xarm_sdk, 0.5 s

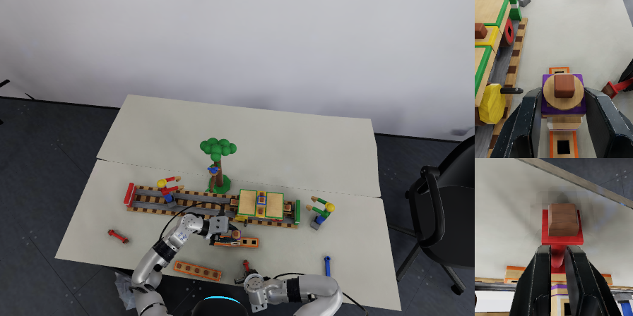R 208 -61 14, 46 18 -87, -36 93 0, 9. L 309 -3 93, 2 -87 -50, -100 -1 -1, 31. Camera 49 -21 1073, 49 3 -87, 9 -100 1
right.set_servo_cartesian([207.5, -60.8, 14.2, -180.0, 29.8, -158.8])
right.set_gripper_position(97)
left.set_servo_cartesian([308.8, -3.3, 93.2, -178.7, -60.0, -90.5])
left.set_gripper_position(321)

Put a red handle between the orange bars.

right.set_gripper_position(0)
left.set_servo_cartesian([306.9, -3.3, 90.8, -179.0, -60.1, -90.3])
left.set_gripper_position(0)
